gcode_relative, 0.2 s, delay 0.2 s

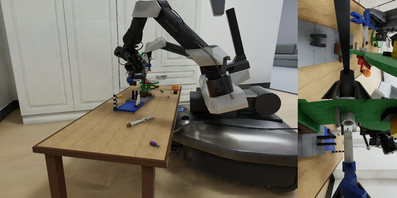R 455 -83 418, 5 100 -8, 1 8 100, 13. L 325 30 455, -17 -71 -69, 4 -70 71, 20. Camera 76 1048 600, 21 -95 -25, -98 -21 0

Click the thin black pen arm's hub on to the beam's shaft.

T1 G91 G1 X-4.6 Y-0.2 Z1.1 A0.3 B0.3 C0.0 S0.0
T2 G91 G1 X0.0 Y0.0 Z0.0 A0.0 B0.0 C0.0 S0.0
